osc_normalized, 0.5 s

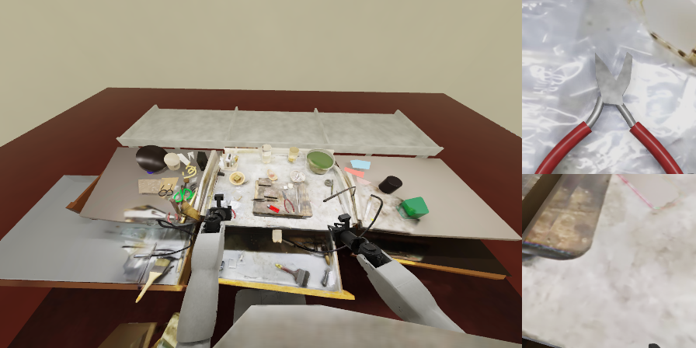R 421 -295 382, 74 18 -64, 24 -97 0, 34. L 526 270 358, 69 4 -72, 5 -100 -1, 59. Base. Camera 160 60 1114, 63 0 -77, 0 -100 0

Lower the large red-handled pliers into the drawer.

[0.000, 0.000, 0.000, 0.000, 0.000, 0.000, 0.23, 0.183, 0.026, -0.218, -0.007, 0.003, 0.001, -0.33, 0.000, 0.000, 0.000]
